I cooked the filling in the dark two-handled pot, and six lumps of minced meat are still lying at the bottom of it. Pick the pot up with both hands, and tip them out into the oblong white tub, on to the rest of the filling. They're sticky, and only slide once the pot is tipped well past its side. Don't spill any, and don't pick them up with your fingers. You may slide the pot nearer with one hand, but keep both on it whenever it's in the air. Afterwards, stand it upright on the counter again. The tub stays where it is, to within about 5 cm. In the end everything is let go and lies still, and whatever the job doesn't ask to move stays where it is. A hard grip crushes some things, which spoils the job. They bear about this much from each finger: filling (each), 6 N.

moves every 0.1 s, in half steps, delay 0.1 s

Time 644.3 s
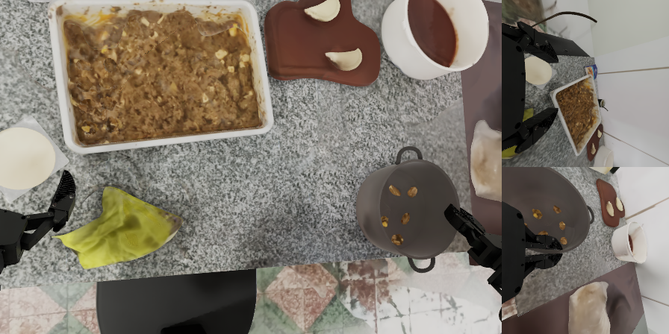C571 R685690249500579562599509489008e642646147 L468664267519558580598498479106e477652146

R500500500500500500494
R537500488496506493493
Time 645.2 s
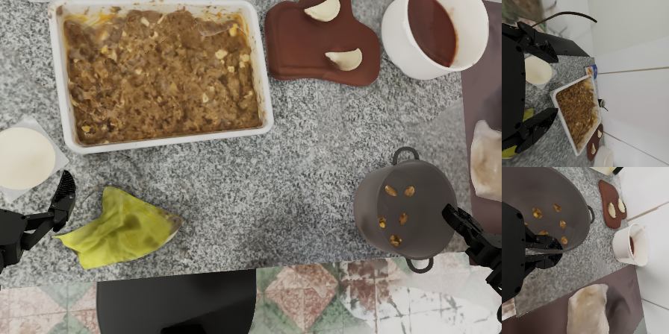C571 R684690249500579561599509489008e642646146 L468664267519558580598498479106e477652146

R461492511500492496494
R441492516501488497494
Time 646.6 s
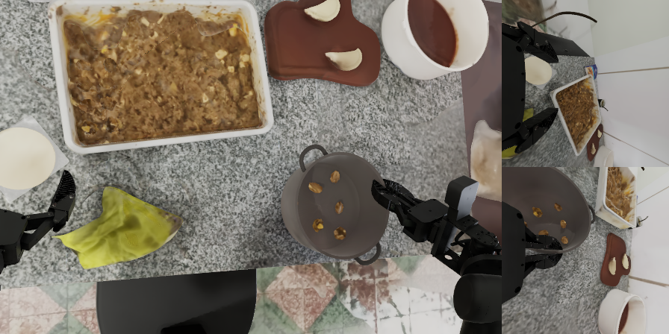C571 R629690264469579553591508541007e650645154 L468664267519558580598498479106e477652146

R412496526502470499494
R413496523503468501494
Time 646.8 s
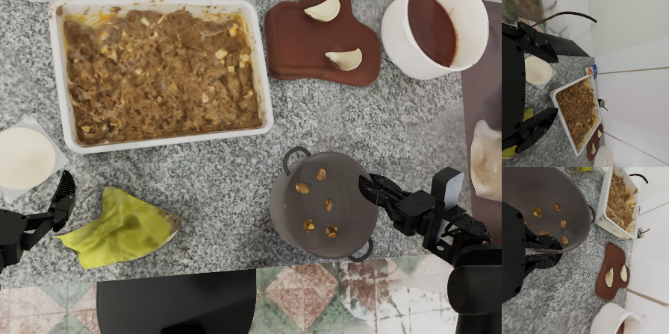C571 R622690266465579550587508548007e652645158 L468664267519558580598498479106e477652146

R413496523501468502494
R416496520500468500494
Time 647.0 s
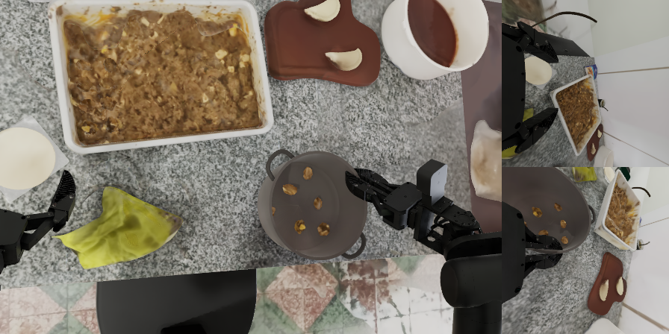C571 R614690268460579546582508557007e654645163 L468664267519558580598498479106e477652146

R417496517500466500494
R418496514500464500494
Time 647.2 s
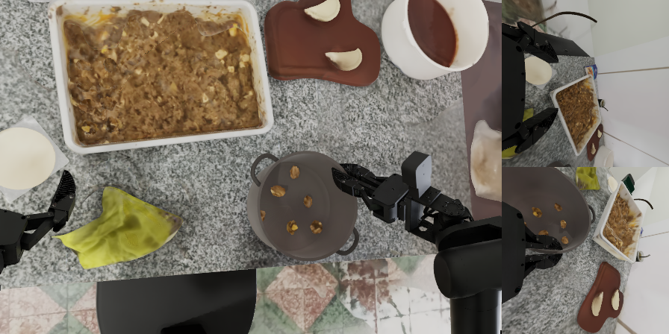C571 R605690269454579541574509566008e657644170 L468664267519558580598498479106e477652146

R419496512502466499494
R421496508502466499494
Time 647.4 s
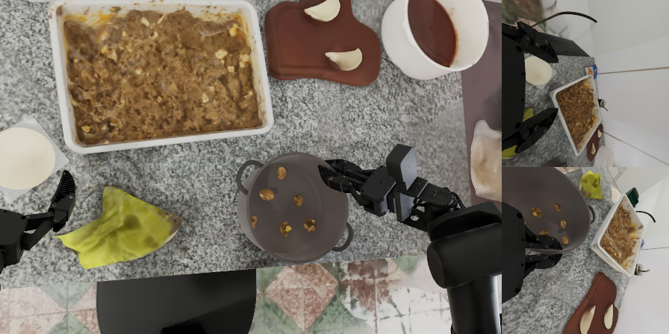C571 R595690270449579533563509577008e659642178 L468664267519558580598498479106e477652146

R423498503501464502494
R428498500502462499494
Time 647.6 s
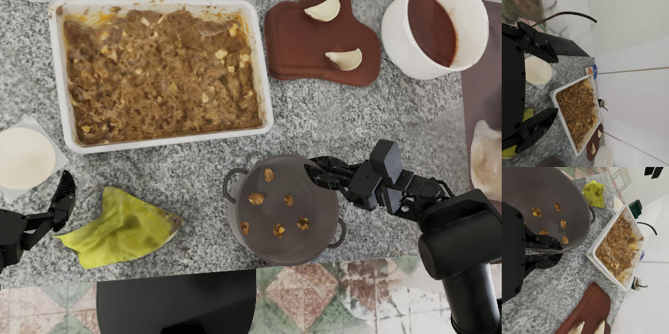C571 R589690270445579528556509583008e660641183 L468664267519558580598498479106e477652146

R431498496502462499494
R441498494502468499494
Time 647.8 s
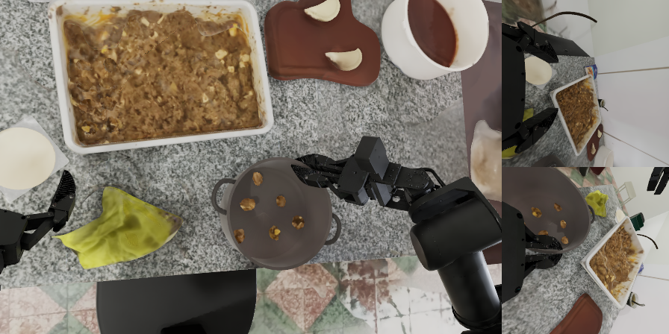C571 R583690269442579521545509589008e660640188 L468664267519558580598498479106e477652146

R500500500500500500494
R500500500500500500494
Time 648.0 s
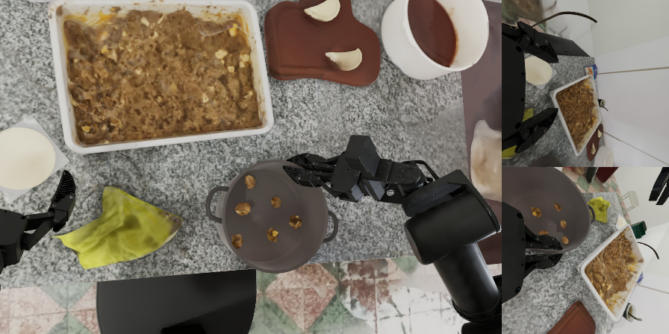C571 R581690269441579519542509590008e660639189 L468664267519558580598498479106e477652146

hold
hold
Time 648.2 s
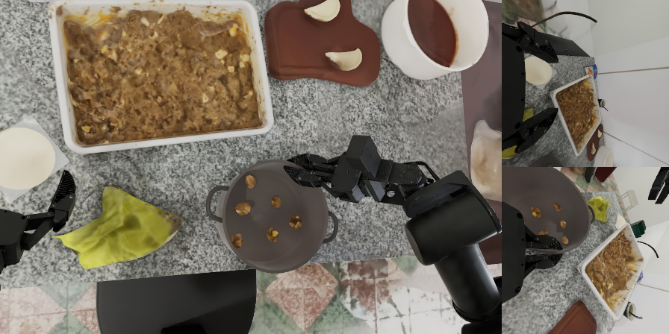C571 R581690269442579519542509590008e660639190 L468664267519558580598498479106e477652146

hold
hold
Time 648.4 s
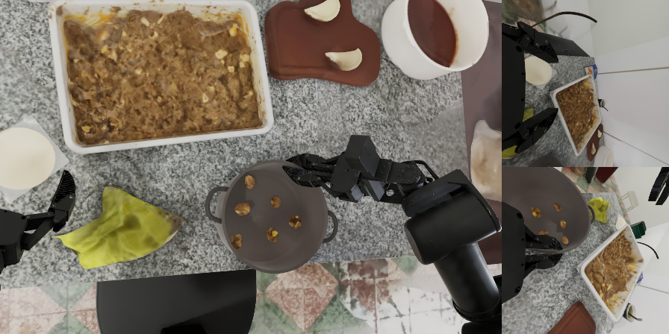C571 R581690269442579519541509591010e660639190 L468665267519558579598497479106e477652146

R500500500500500500530 L513504498496502497500
R500500500500500500530 L525506496490504494500
R506490499502500499533 L547506496486510489491
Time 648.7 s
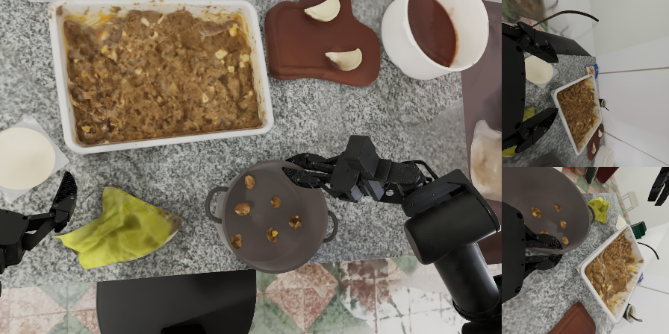C571 R581690269442579519541509591032e661639190 L471666266522561576597493478105e475653149

R513480498502500499518 L564506497482514487491
R525464492495500503509 L576512496476516483484
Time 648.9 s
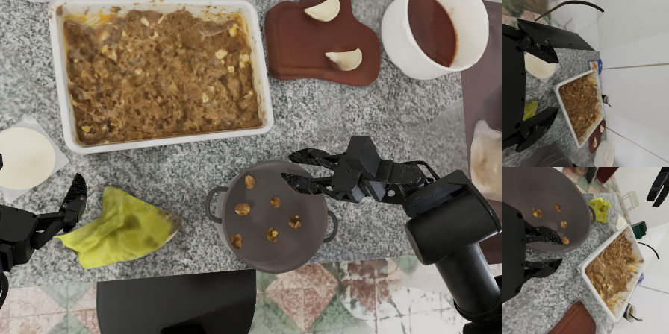C571 R583688268441579517541510591043e662638190 L479668265530565570595485473098e472653154

R537454488487502504500 L581514496480520479488
R529468499493504504500 L541508497481508489492
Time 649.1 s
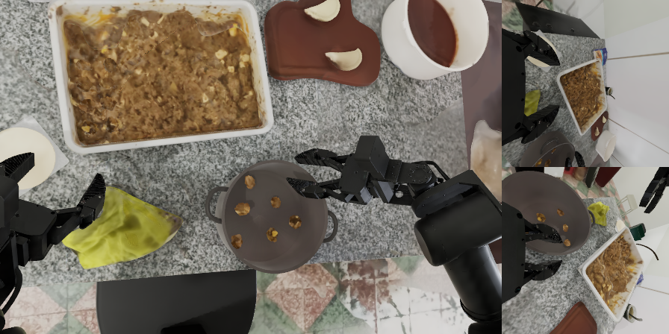C571 R586685266440579514541515590044e663637190 L487669265539565565592477467091e469652156

R536468496483504506500 L531508496474504493488e376438546
R553462476466504512500 L551508490466510486491e375432567
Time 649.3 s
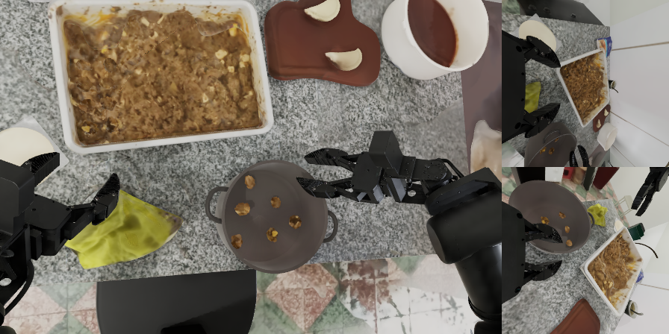C571 R588683264438578508541523589045e665635191 L489671265541568561591475467086e463650158

R577462484462508512500 L574506483457518477484e387434588
R578470481462508512500 L588508479452520470488e397432598
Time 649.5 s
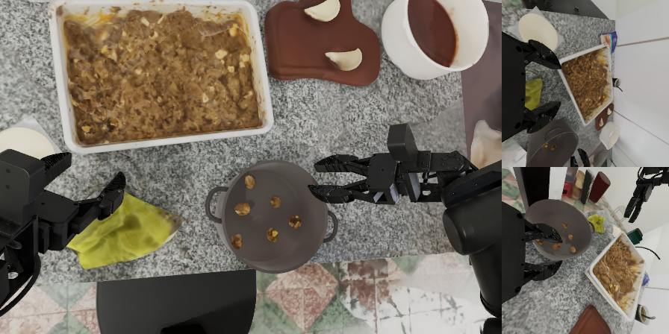C571 R597678260433574495541541582045e669630192 L496673264548571552587466465075e454646164

R576482478461508511500 L589510478448522468483e408430602
R574488474459508512500 L583516479446522469488e426432602
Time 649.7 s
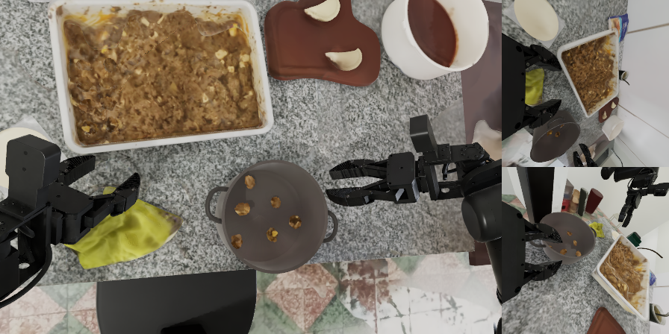C571 R602676258431571488540552576045e671627193 L503673262557571541582456464069e449641171

R568496471457508512500 L567524482451522473484e452444596
R564502471459508512500 L551528490463518480488
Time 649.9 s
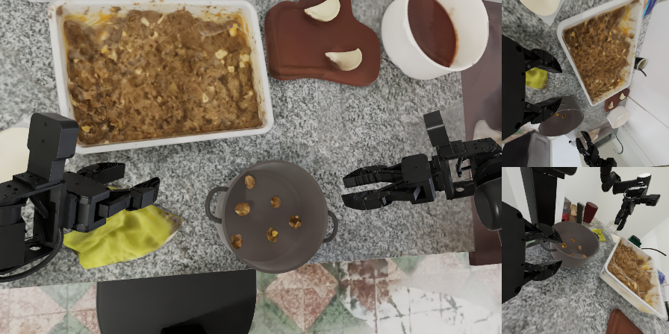C571 R611675253426563477538568562045e673622194 L512676260569570519572438468057e443635182

R550508471458506514500 L554520491468518480486
R541514471458506514500 L553518489469518478491e512484577
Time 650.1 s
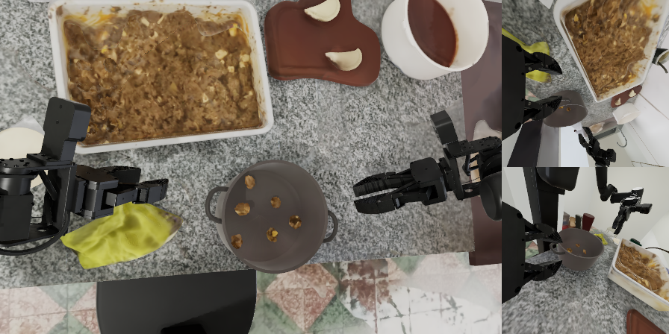C571 R614675250423556471536577553045e674621195 L516678258573568510567432470051e444634188

R531522473457506512500e499482534 L549516491469518478494e518486576
R523524475456506511500e493488539 L538522492468518480500
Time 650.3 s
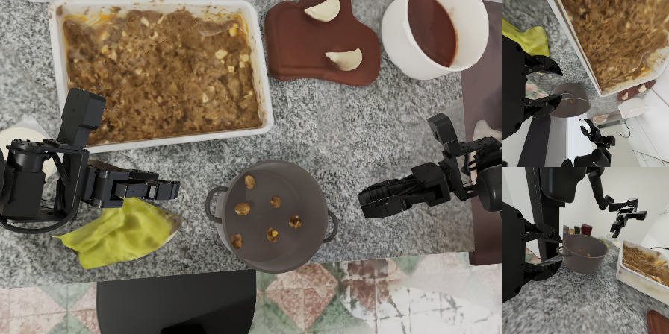C571 R617677247419546464532586539045e674619199 L521679257579561497559423474047e446633196

R513528476456506511500 L543518492467518478500
R500532478457506512500 L538518490468518480500
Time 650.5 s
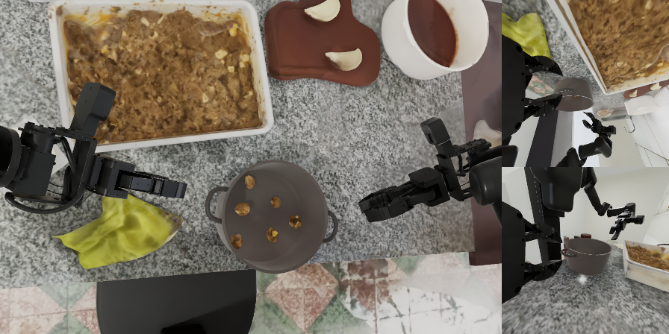C571 R619679244416537459529593524045e672619203 L526681256584552485549415481046e448631204

R488532481462504512500 L529518490474518484500
R489528487467504510500 L522516491478516487500
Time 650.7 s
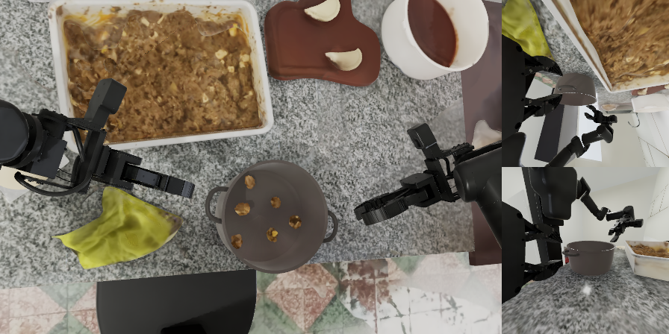C571 R617683241413522456522597506045e669619209 L530683254586542473541409488046e452629212

R489522492478502504500 L515510495482510491500e519472547
R496518496485500501500 L510510497488506495500e509472536
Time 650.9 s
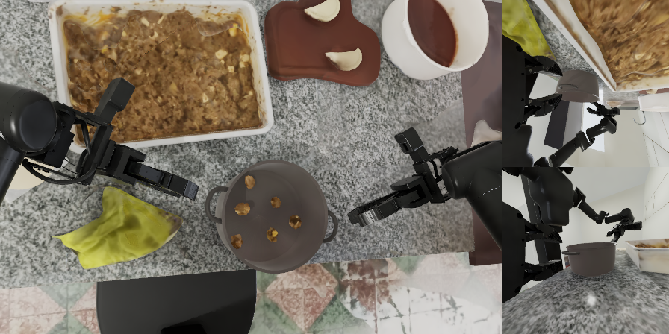C571 R617685241413519455522598499045e667619212 L532683254587538468537408491046e454627215

R496506500494500501500 L499508498495504498500
R500504500 L496506500
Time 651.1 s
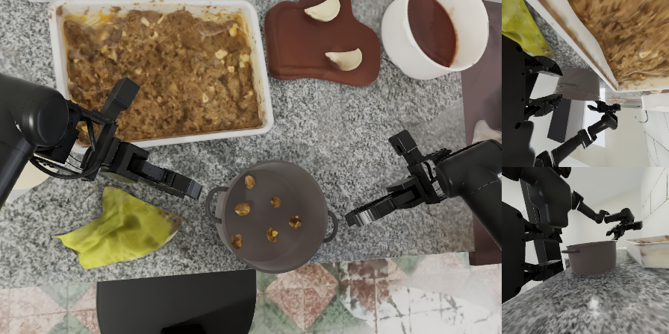C571 R616686240413517454521598496045e666618214 L532684253587536466536407493046e454625218

hold
hold
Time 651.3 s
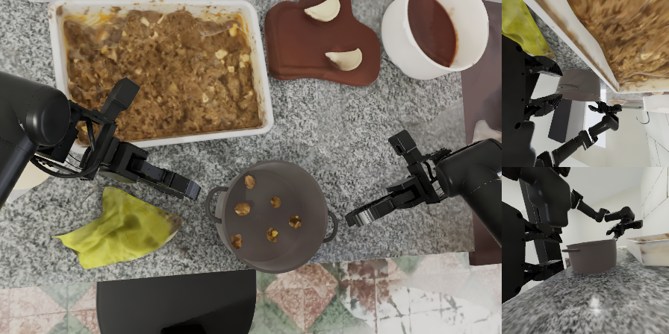C571 R616686240413517455521598496045e666618215 L532684254587536466536407493046e454625218

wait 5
R484502495 L516506492
R470504488 L530512485
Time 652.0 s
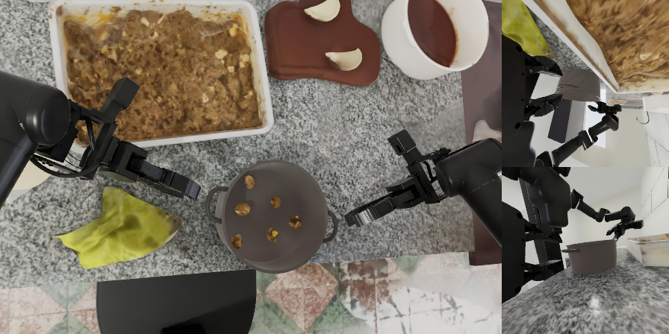C571 R614686240413518455521598497045e666618214 L534685253587537466537407493046e455626218

R458508478499498503496 L545516478499498498495
R451510473 L551518477499498498495
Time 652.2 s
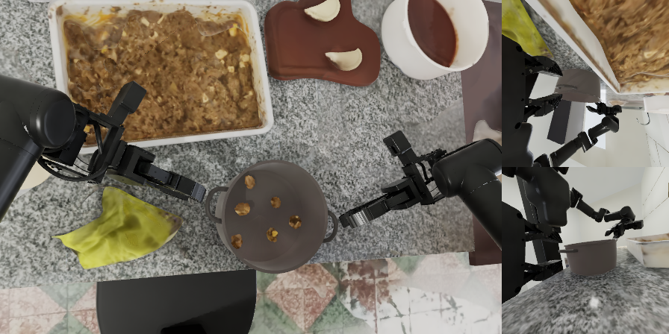C571 R611686239413518455521598497044e666619214 L537686252587537467537407493045e456628217

R457508477498498501488 L541514479499500498488e501502497
R469504482498498501490e501498502 L533508486500500500490e496490504
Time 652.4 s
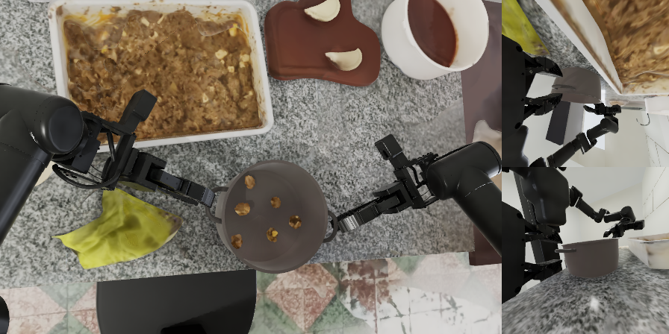C571 R605687236413517454521598497037e666619213 L543688250587536467536407494037e457629216

R481502489500498500485e502494504 L511512490500500504485
R494504492500498500490 L507506492500500500490
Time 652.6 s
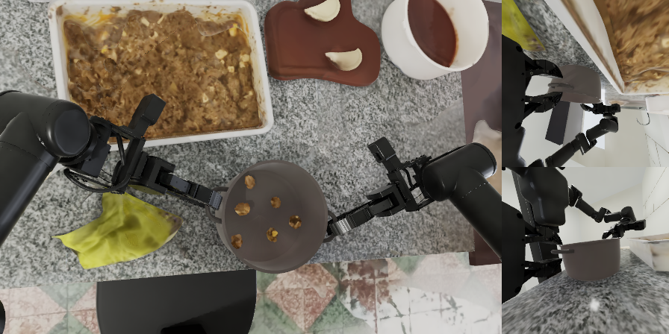C571 R604688235413517454521598497031e666619213 L544689249587537467537407494031e456629216

R496502496500500500469 L504504496500500500469
R496502496500500500473 L502504495500502500474e493486508
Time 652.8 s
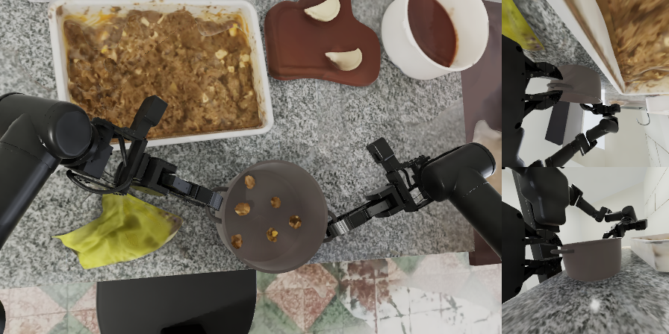C571 R603688235413517454521598497017e666619213 L544689249587537468537407493017e456628217

R498500496500500500484 L500502496500502500484e493486508
R499500498500500500491 L498502496501500502492
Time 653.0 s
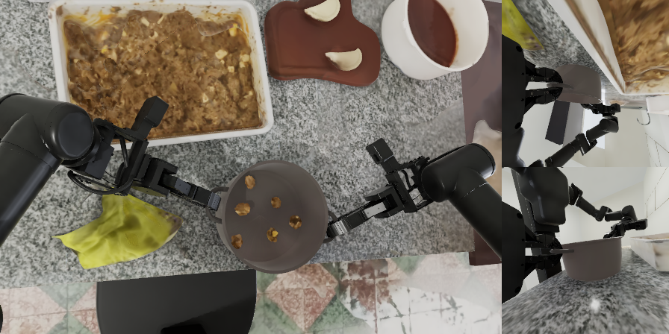C571 R603688235413517454521598497010e666619213 L545689249587536467536407493010e456627217

R499500498500500500491 L498502496500500500492
R499500498500500500491 L498502496500500500492
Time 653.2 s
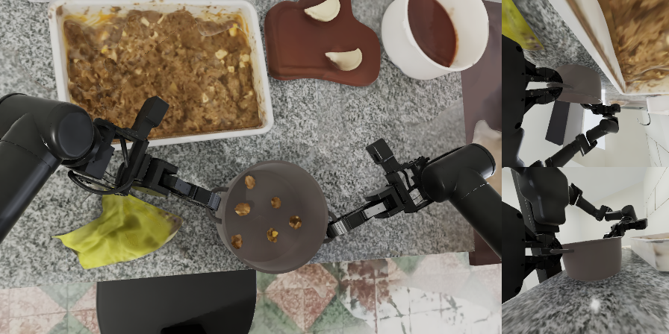C571 R603688235413517454521598497010e666619213 L545689249587536467536407493010e456627217

hold
hold
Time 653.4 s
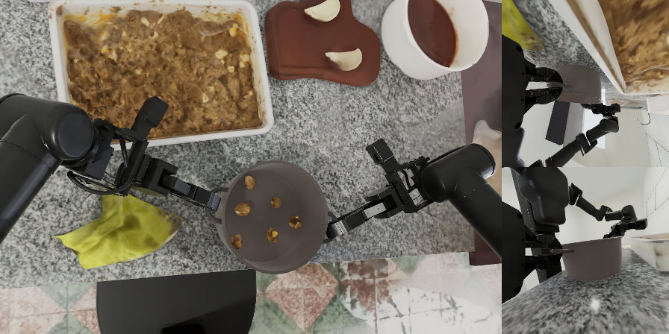C571 R603688235413517454521598497010e667619213 L545689249587536467536407493010e456627217

R500498500 L499500498
L499498498
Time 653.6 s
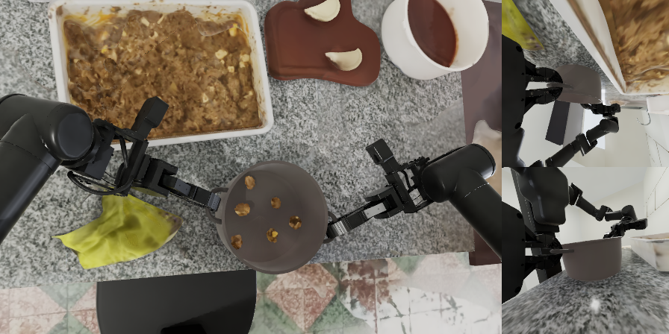C571 R603688235413517454521598497010e667619213 L545689248587536467536407493010e456627217

R500480500 L500480500
R500464500 L500462500
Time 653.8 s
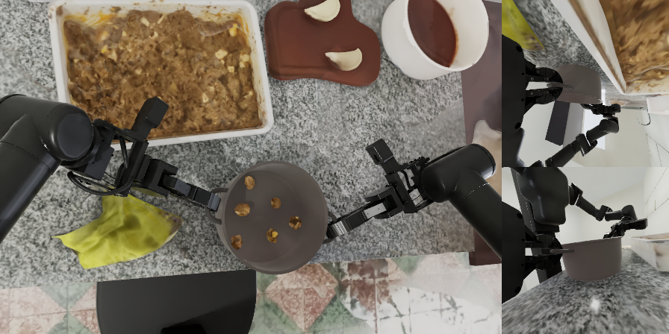C571 R603687234413518453522598496010e667618212 L545688248587537467537407493010e455627217

R498436505508500503491 L498428505506500499492e466464499
R496416509514500502491 L496406509513500498492e454452494
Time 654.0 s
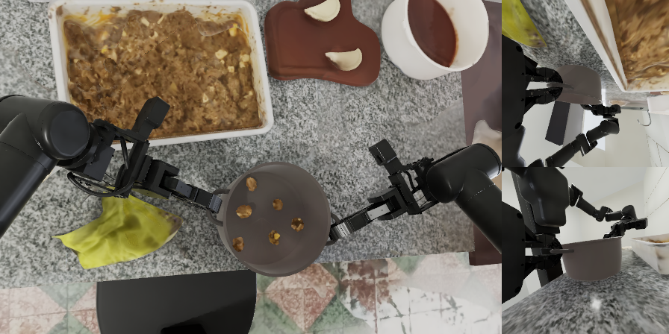C571 R603682234413518454521598498010e670615211 L545683248587538467538408492010e452624216

R486404521526500503491 L487390520526500498492
R478402527535498503491 L479384526535500498492
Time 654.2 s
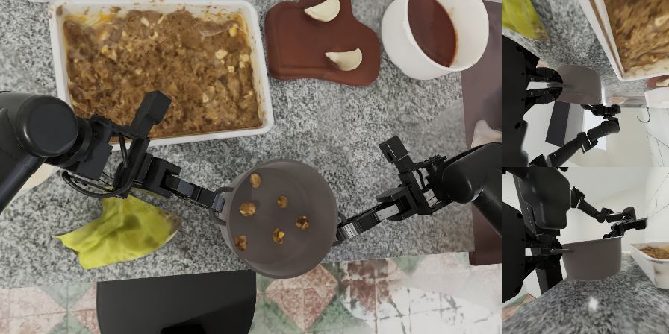C571 R601671236413523456521597509010e675609207 L543670250587542472538409482010e445618214

R466410539539498503491 L467388537539500498492
R457424548542498504491 L457400544542500499492
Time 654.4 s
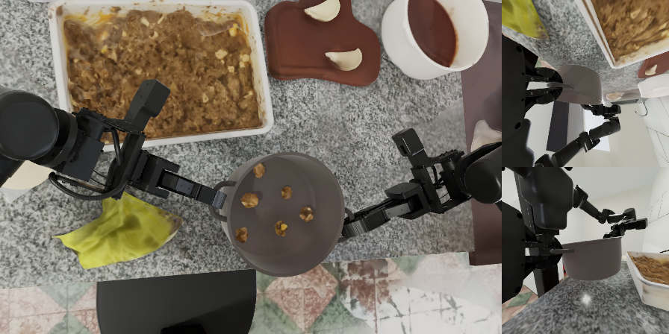C571 R599664239413527458521596519010e676606206 L540662252587544476538411473010e442614212

R449440559545498505491 L449416555545500500492
R444448566547500504491 L445424561547500499492
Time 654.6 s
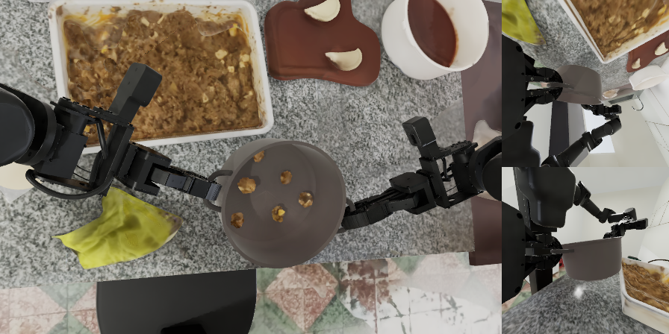C571 R594659244413533463520592534010e677604206 L535654257586548483538417459010e438610209

R443460573544500503491 L445436565545498500492
R443466578544498503491 L444444568545498500492
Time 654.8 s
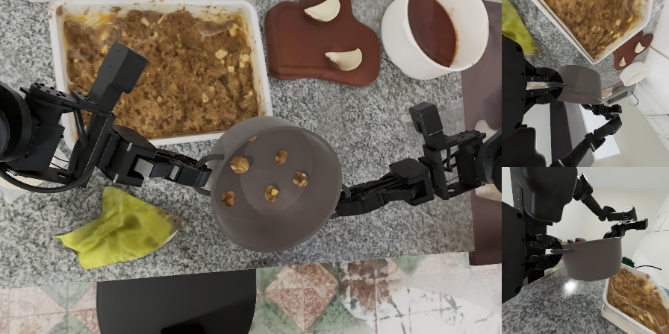C571 R586655254413539470520584551010e676604209 L528648265586550493538427444010e434605206

R444476586544498503491 L447454573545500500492
R448480588544498503491 L451460576545500500492
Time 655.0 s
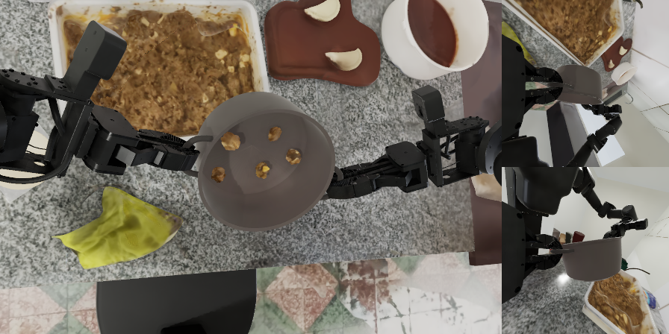C571 R581653262413543476519574564010e674605212 L522644273586551501538437433010e432603204

R454490592544500503491 L456468578545498500492
R457494593544500503491e470532529 L461474578545498500492
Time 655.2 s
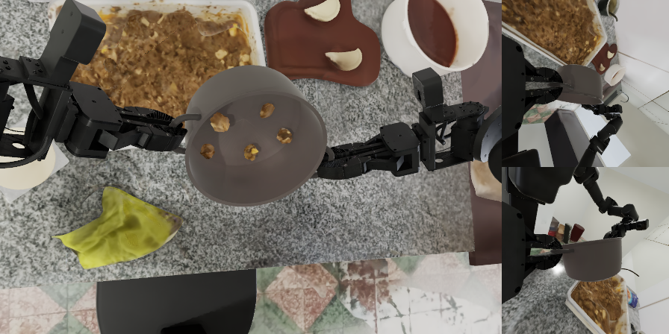C571 R577653270413545481519566573010e672607214 L519642279586551507539446426010e431603202

R461500593542500504491e466536526 L464482576545498500492
R461502593543500505491 L466488575545500500492
